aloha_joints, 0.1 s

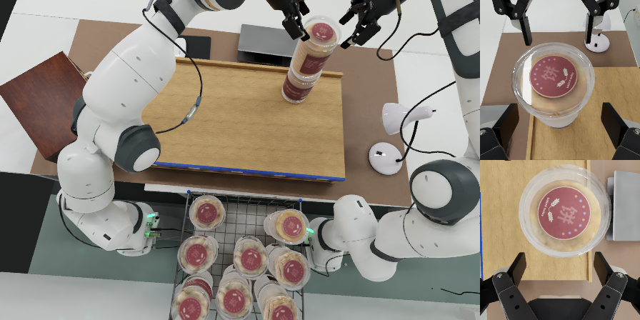R joints 110 -13 -99 -79 11 86 -75, 556 -276 427, -4 40 -91, 100 -2 -5, 88. L joints -39 30 -4 -50 -33 108 55, 553 -167 449, 1 -70 -71, -100 0 -1, 88. Camera 2 -1 970, 27 -2 -96, 8 -100 4
[-0.683, 0.517, -0.063, -0.872, -0.579, 1.880, 0.959, 1.00, 1.926, -0.233, -1.724, -1.379, 0.191, 1.496, -1.303, 1.00]

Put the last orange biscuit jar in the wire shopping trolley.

[-0.660, 0.539, -0.061, -0.829, -0.589, 1.843, 0.952, 1.00, 1.974, -0.260, -1.745, -1.285, 0.127, 1.453, -1.314, 1.00]
